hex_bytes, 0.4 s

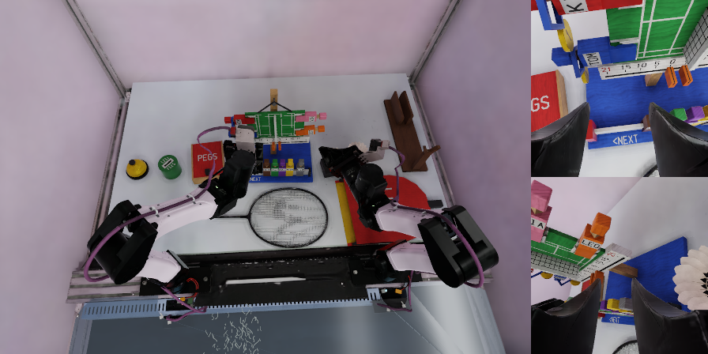R 170 819 522, -31 7 95, 55 83 12, 29. L -66 815 519, 12 29 95, 99 -2 -12, 56. Camera 978, -1 88 47, 100 2 0

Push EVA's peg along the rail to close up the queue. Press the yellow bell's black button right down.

7778517C67AD7C9672AEB7A75B37AD77B6528715A8
